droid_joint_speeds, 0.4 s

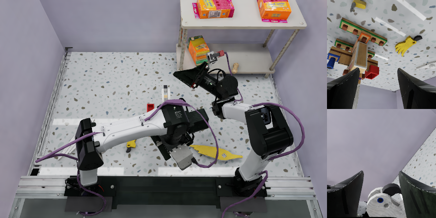R joints 19 99 48 74 -41 74, 368 -40 284, 46 84 28, 56 -3 -83, 58. L joints -72 107 105 -89 -6 75, 152 6 189, 9 4 -99, -54 84 -2, 64. Camera -170 15 961, 49 0 -87, 0 -100 1

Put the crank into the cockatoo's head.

[0.00, 0.00, 0.00, 0.00, 0.00, 0.00, 0.32, 0.01, 0.24, -0.12, 0.34, 0.07, 0.39, 0.25]
